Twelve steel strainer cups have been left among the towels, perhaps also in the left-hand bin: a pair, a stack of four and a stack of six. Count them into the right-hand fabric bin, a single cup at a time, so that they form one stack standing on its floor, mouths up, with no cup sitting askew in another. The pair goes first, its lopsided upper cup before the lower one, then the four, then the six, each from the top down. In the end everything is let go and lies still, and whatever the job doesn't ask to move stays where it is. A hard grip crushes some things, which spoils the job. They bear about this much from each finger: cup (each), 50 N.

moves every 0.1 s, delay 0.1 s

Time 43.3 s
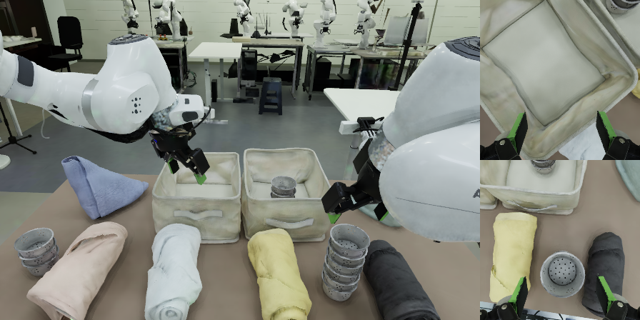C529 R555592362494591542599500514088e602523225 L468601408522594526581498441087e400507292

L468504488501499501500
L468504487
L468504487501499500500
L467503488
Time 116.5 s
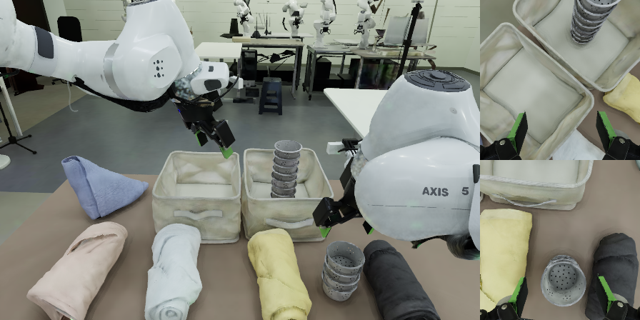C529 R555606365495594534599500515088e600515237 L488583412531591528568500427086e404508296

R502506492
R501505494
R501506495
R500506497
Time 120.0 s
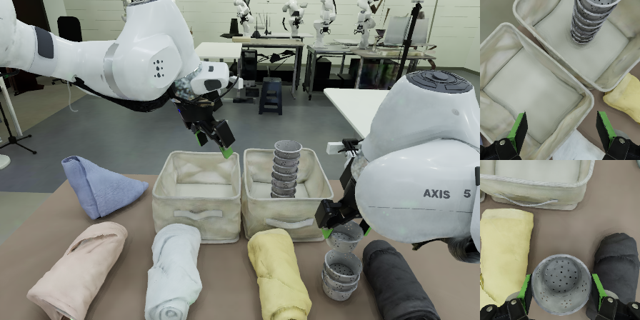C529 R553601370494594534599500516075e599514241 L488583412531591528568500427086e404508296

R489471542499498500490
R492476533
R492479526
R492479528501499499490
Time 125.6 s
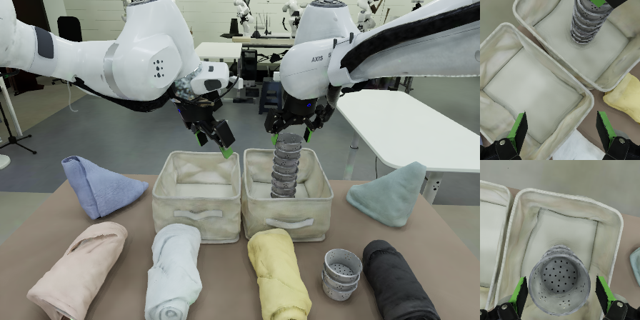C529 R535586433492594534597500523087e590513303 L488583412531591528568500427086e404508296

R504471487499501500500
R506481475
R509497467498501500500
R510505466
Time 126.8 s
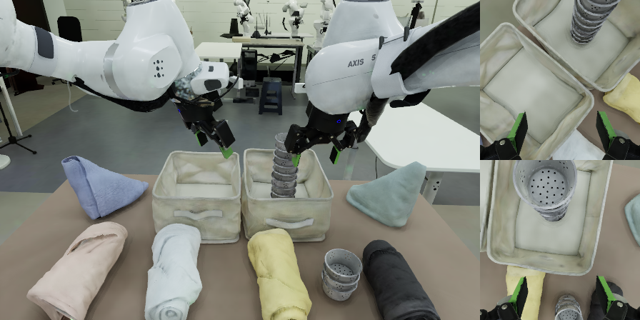C529 R545587399495596529598499518087e593507271 L488583412531591528568500427086e404508296

R509517468499501501500
R509517469499501500500
R508517470499501500500
R508518470
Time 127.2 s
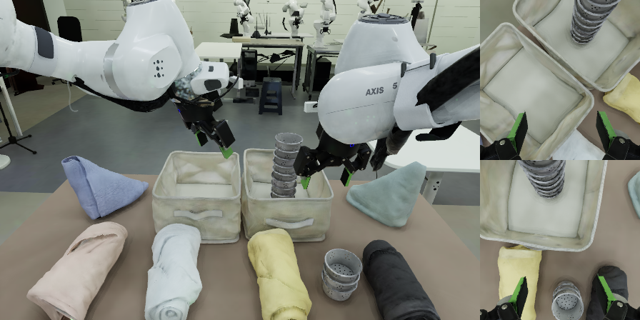C529 R549595386496596527599500517087e594508260 L488583412531591528568500427086e404508296

R509519470499502500500
R509520470
R507520471
R507520472499501501500
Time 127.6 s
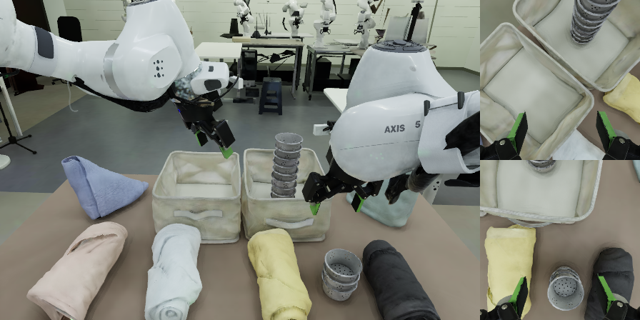C529 R552601376497596526599499515087e596510252 L488583412531591528568500427086e404508296

R505513482
R504511487
R503512487
R505516483
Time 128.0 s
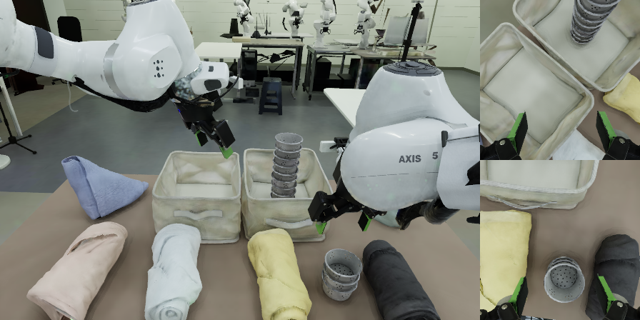C529 R554609367496597525599500514087e598511246 L488583412531591528568500427086e404508296

R503508489
R502507493
R501508495
R501511495
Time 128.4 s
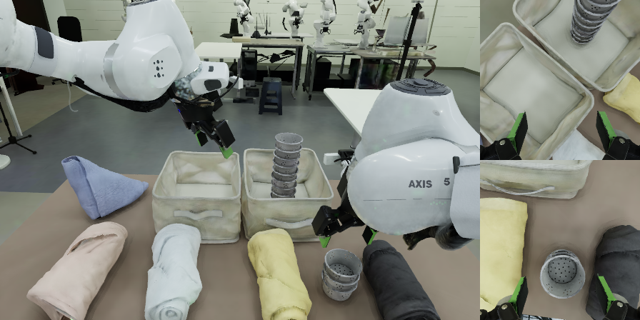C529 R555612364496597525599500514087e599513243 L488583412531591528568500427086e404508296

R501508496
R501506496
R501506495
R501507495
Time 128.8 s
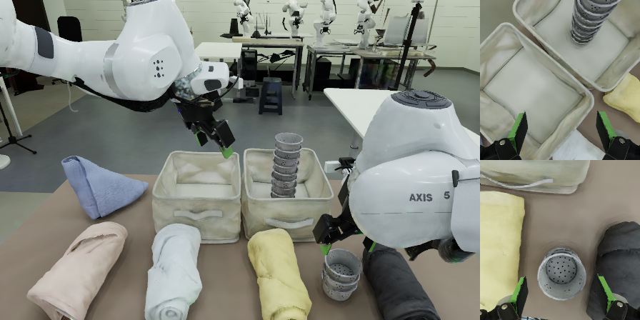C529 R556615363496597525599500514087e599513243 L488583412531591528568500427086e404508296

R500506496
R500503498
hold
hold
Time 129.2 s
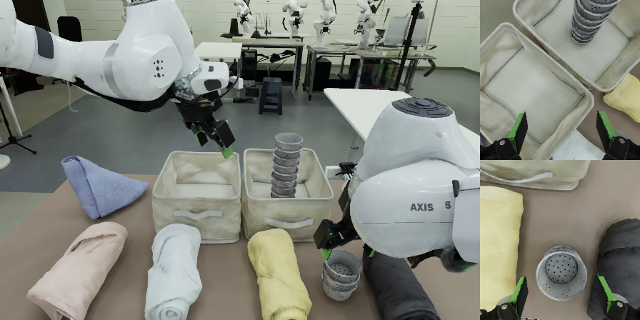C529 R556617362496597525599500514087e599513243 L488583412531591528568500427086e404508296

hold
R500506499
R500511499
R500513500
R499508502
R500505501
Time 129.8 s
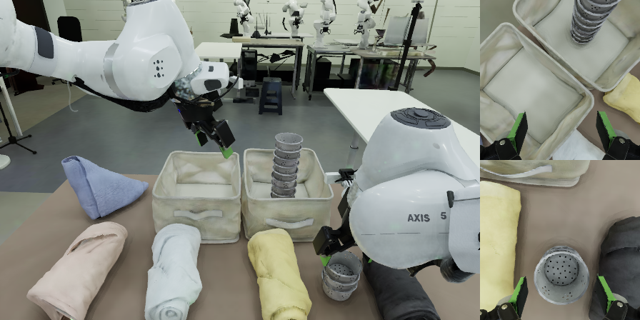C529 R556620361496597525599500514087e599512244 L488583412531591528568500427086e404508296

R500506501
R500508501
R500509501
R500507501
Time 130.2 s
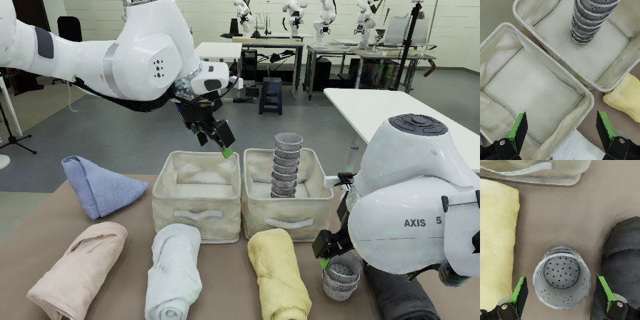C529 R556622361496597525599500514087e598512245 L488583412531591528568500427086e404508296

R500505501500500500460
R500503501500500500460
R500502501500500500460
R500501501500500500460
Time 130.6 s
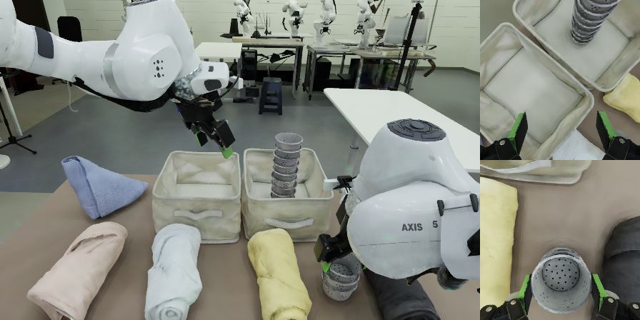C529 R556624361496597525599500514075e598511246 L488583412531591528568500427086e404508296

R500501501500500500460
R500501501500500500460
R500489501
R500477500
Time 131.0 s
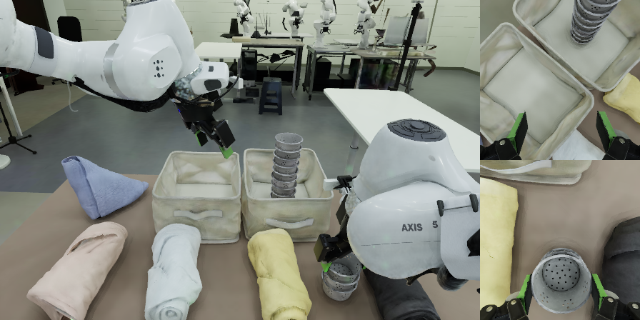C529 R555623362496597526599500514075e598512245 L488583412531591528568500427086e404508296

R498460509
R496454518500499500490
R492455532499498499490
R490459538
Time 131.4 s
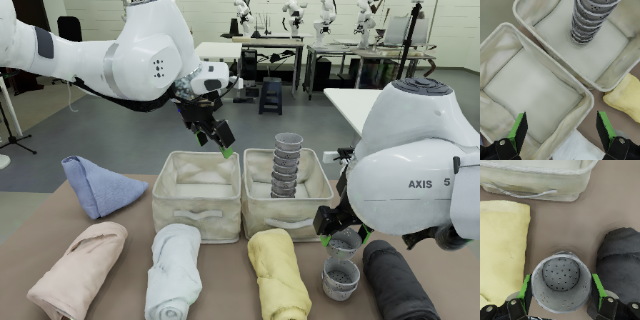C529 R554608367495596527599501515075e598512244 L488583412531591528568500427086e404508296

R488460543499498499490
R489460543
R489461543499498500490
R488463544
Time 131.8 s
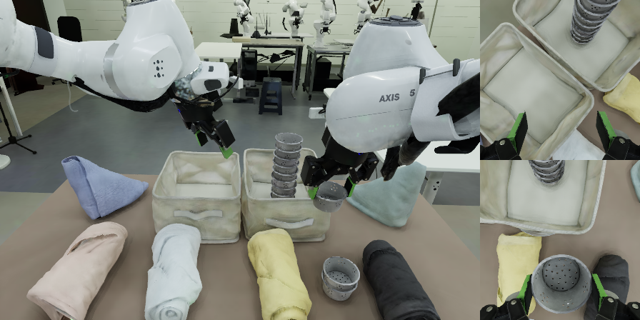C529 R548589386495596526598501518075e595508261 L488583412531591528568500427086e404508296

R488464546499498499490
R488464546
R489471538500498499490
R492478532
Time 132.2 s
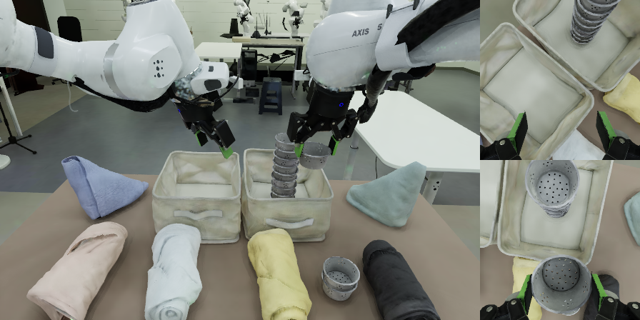C529 R542575405494597525598501521075e592507277 L488583412531591528568500427086e404508296

R493483529
R493484528
R497490519
R498494516499499499490
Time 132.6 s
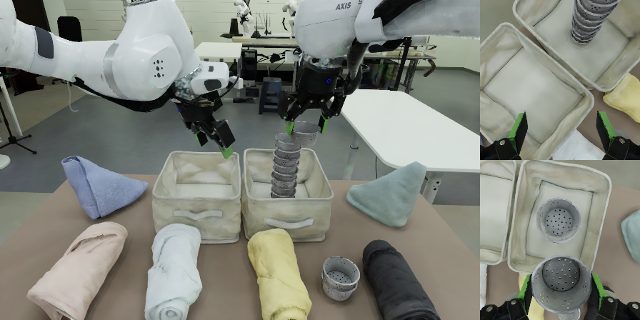C529 R539570415494597525598501521075e591509289 L488583412531591528568500427086e404508296

R498494515
R496494518
R498497515
R499497508
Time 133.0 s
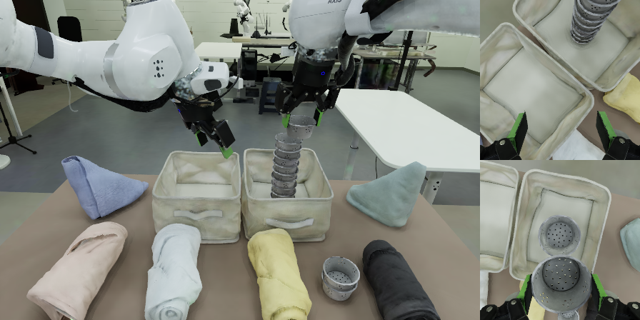C529 R538569421493597525597501523075e590510295 L488583412531591528568500427086e404508296

R499497506
R499499507
R499500508
R500500508
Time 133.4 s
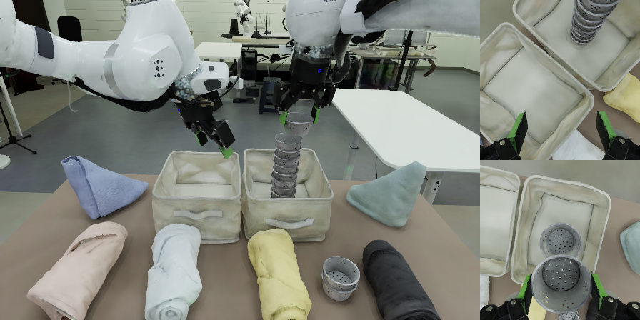C529 R537569424494597525597501523075e590511299 L488583412531591528568500427086e404508296

R500498507
R499499506
R500500504
R501499502
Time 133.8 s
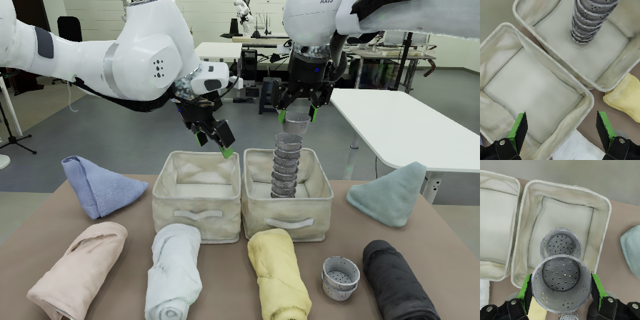C529 R536569426494597525597501523075e589512301 L488583412531591528568500427086e404508296

R502498500
R502498500
hold
hold
hold
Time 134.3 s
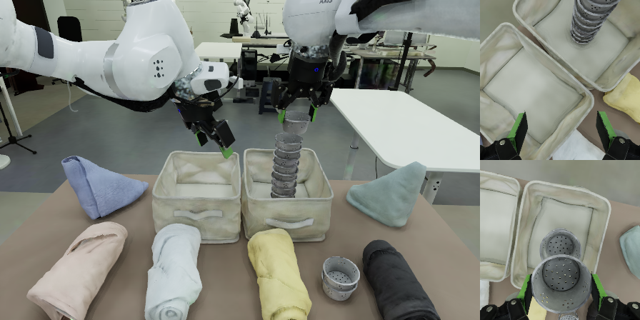C529 R536569426494597525597500522075e589512302 L488583412531591528568500427086e404508296

hold
hold
R497505510
R495510519
R495509517
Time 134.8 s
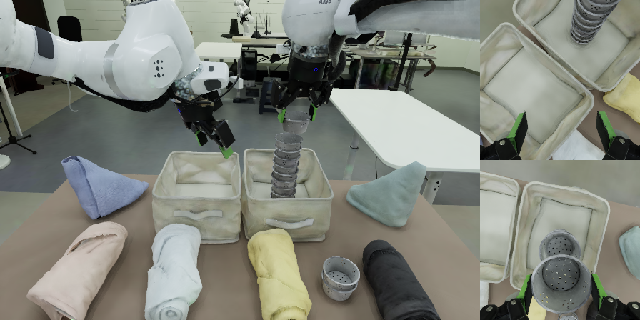C529 R535570429494597525597500522075e589513304 L488583412531591528568500427086e404508296

R498509510
R498508504
R498512503
R499513503
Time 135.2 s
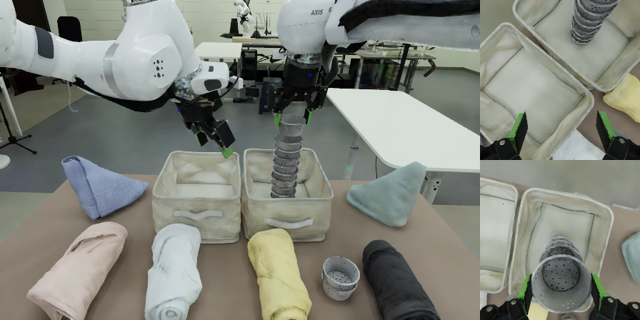C529 R534575432494597524597500522075e588515308 L488583412531591528568500427086e404508296

R501510501
R501508500
R501508500
R500507500
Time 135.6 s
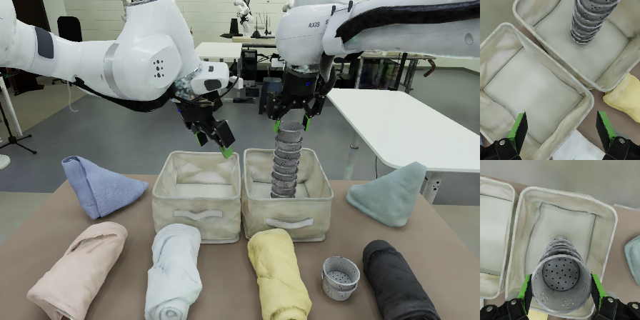C529 R534578433494597524597500522075e588515309 L488583412531591528568500427086e404508296

R500507500
R500507500
R501505500
R501502500501499500514
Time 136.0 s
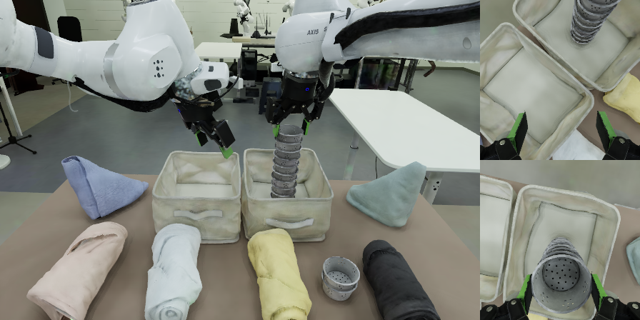C529 R534581433494597525597500522075e588515308 L488583412531591528568500427086e404508296

R501503499501499500513
R501503499500500500513
R501501500500500500507
hold
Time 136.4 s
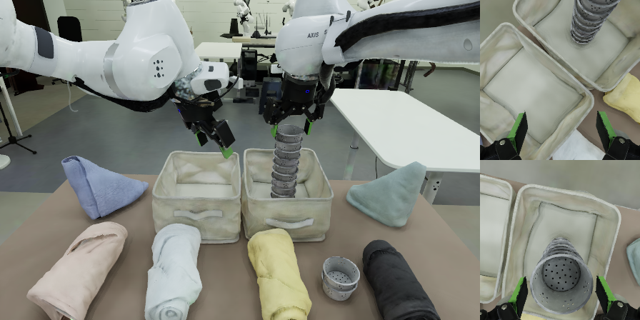C529 R535581433494597525597500523088e588515308 L488583412531591528568500427086e404508296

hold
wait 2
R500487500
R500474500
R503472488
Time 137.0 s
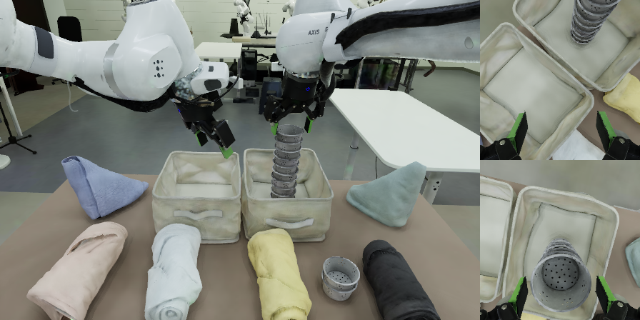C529 R535578433494597526597500523088e588515307 L488583412531591528568500427086e404508296

R506482476499501500500
R508499468
R509507467500502501500
R509514468
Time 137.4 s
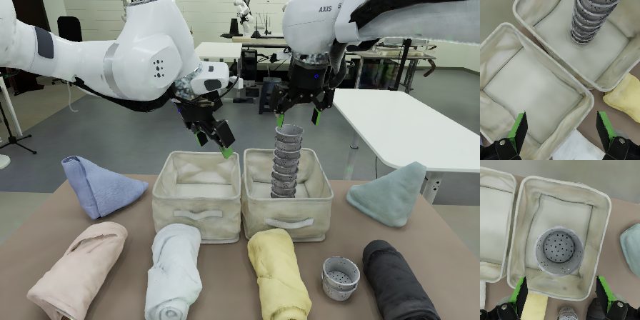C529 R537572423495597524598500522088e590511299 L488583412531591528568500427086e404508296

R509515468
R508515468501501500500
R509516469
R508517470501502501500
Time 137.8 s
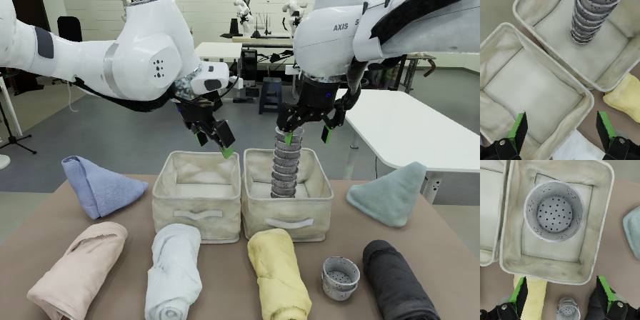C529 R541579410496597525598499520088e591508285 L488583412531591528568500427086e404508296

R508518470
R508519471
R508519471500501501500
R508519472
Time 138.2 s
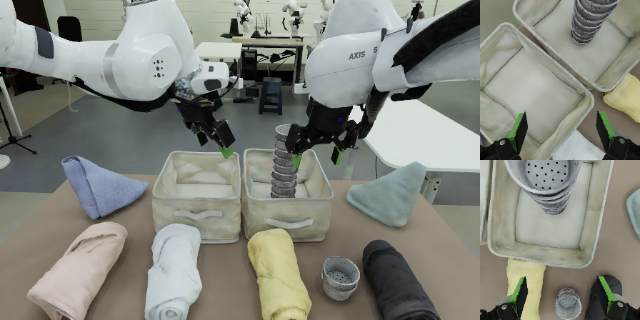C529 R545587396496597525598500518088e593507271 L488583412531591528568500427086e404508296

R508520472500502501500
R507521472
R507521473
R507521474501501500500
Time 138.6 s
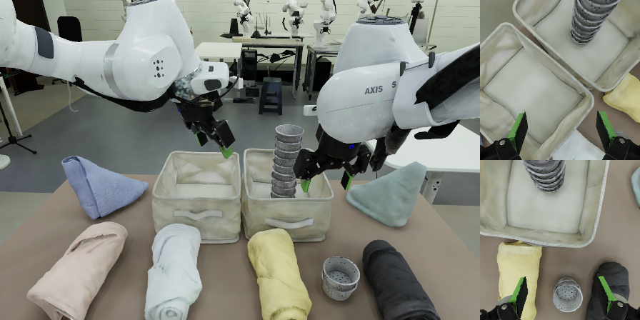C529 R549596385496597525599500517088e595508261 L488583412531591528568500427086e404508296

R507522474
R506523474501502501500
R506523474
R507524475
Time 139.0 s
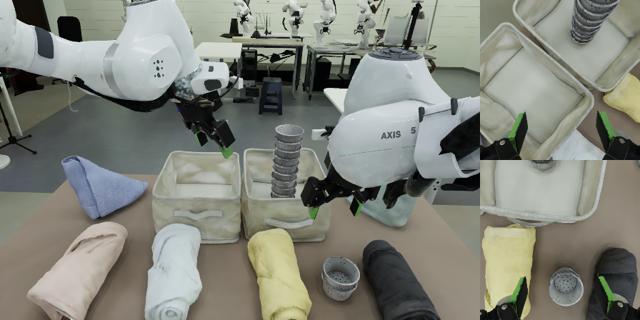C529 R552606374497597525599500515088e596509253 L488583412531591528568500427086e404508296

R506523476
R503514486
R502511489
R502512490
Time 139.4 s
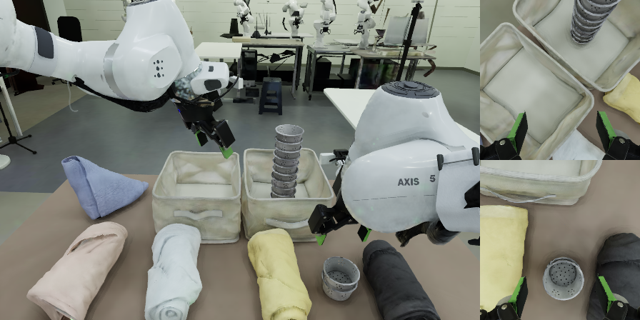C529 R554613368496597526599500515088e598511247 L488583412531591528568500427086e404508296

R502515487
R501511490
R500508494
R500508496
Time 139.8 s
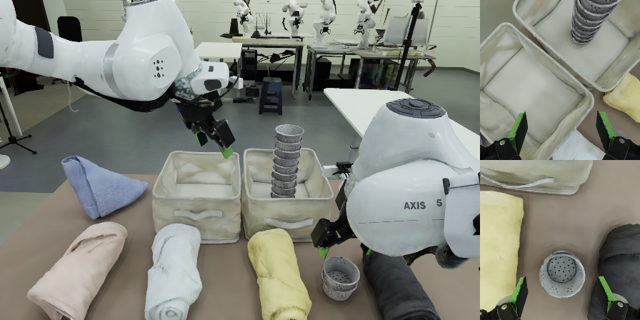C529 R555618364496597526599500515088e599512245 L488583412531591528568500427086e404508296

R500507497
R499507497
R499506497
R499507497
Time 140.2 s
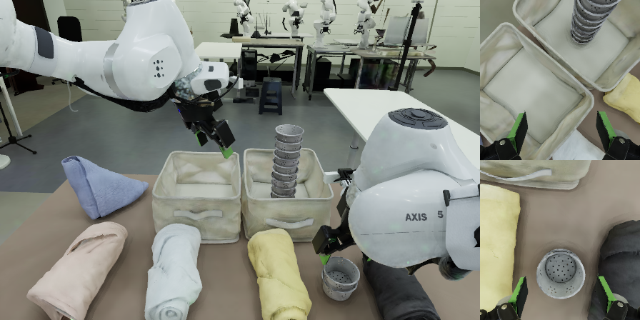C529 R556621362496597526599500515088e599512245 L488583412531591528568500427086e404508296

R499506498
R498503499
R497501500
R498500500
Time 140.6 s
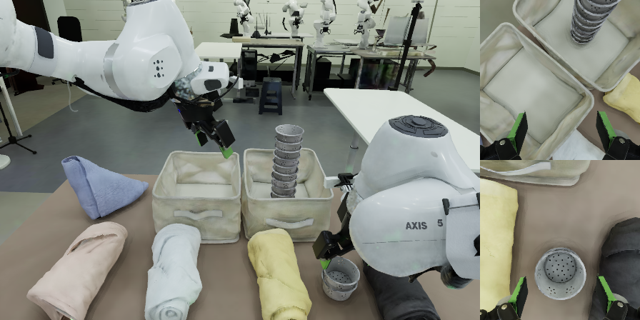C529 R556622361496597526599500515088e599512246 L488583412531591528568500427086e404508296

hold
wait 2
R498506500
R499511500
R499513500
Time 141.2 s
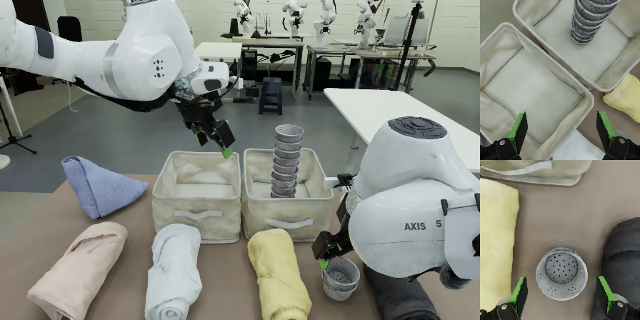C529 R556625361496597526599500515088e598511247 L488583412531591528568500427086e404508296

R500507501
R500504501
R501505500
R501508500
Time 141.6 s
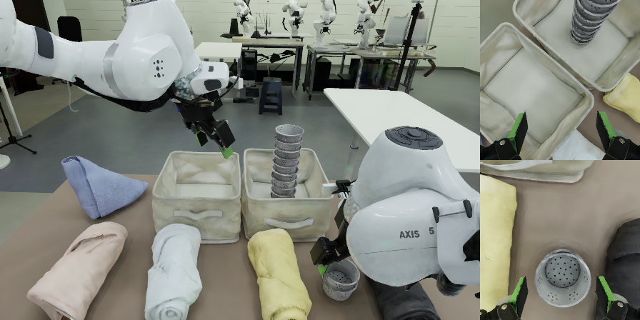C529 R555627361496597526599500515088e598510249 L488583412531591528568500427086e404508296

R501508501
R500506501
R500504501500501500460
R501502500500501500460
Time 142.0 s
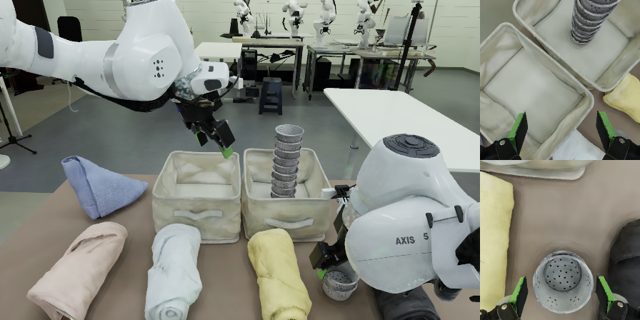C529 R555630361496597526599501515087e597510251 L488583412531591528568500427086e404508296

R501501500500500499460
R501500501500500499460
R501501500500500499460
R501501500500500500460
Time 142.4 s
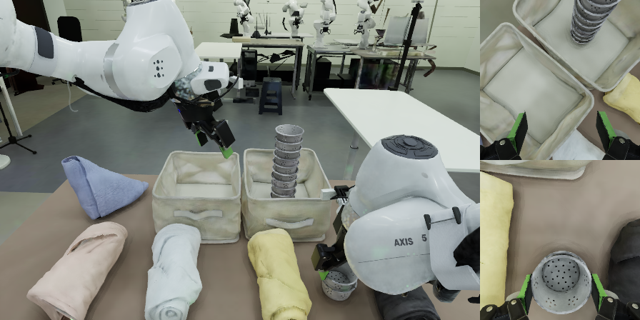C529 R555630361496597526599500514075e597510251 L488583412531591528568500427086e404508296

R501501500500500500460
R501489500
R501477500
R499458507
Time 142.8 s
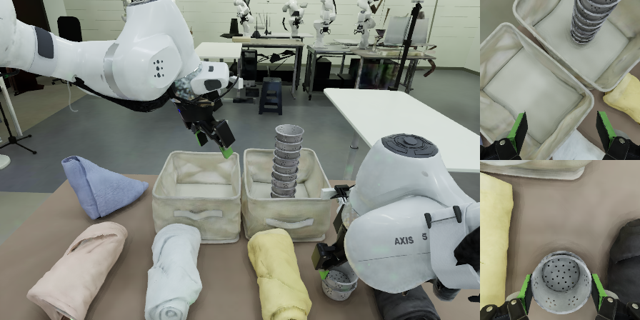C529 R555626362496597526599500514075e597510250 L488583412531591528568500427086e404508296

R496450513500499500490
R492450524499498500490
R491452532
R489454537499498500490
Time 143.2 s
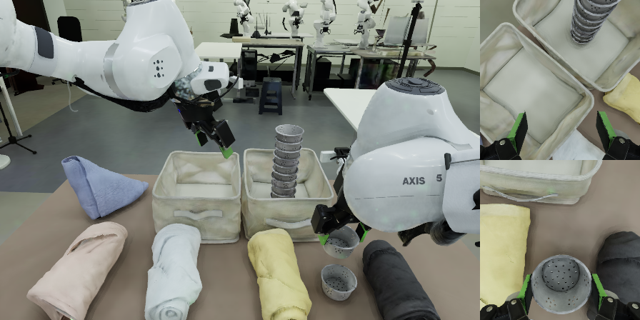C529 R553606371496596526599500515075e598511248 L488583412531591528568500427086e404508296

R489455538
R489456537500498500490
R488457538
R488458540499498499490
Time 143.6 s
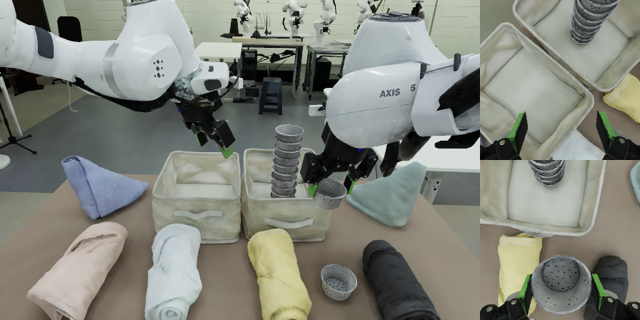C529 R548588387495596526598501518075e595508261 L488583412531591528568500427086e404508296

R488458541
R487459542499498500490
R486460542
R489468537500498500490
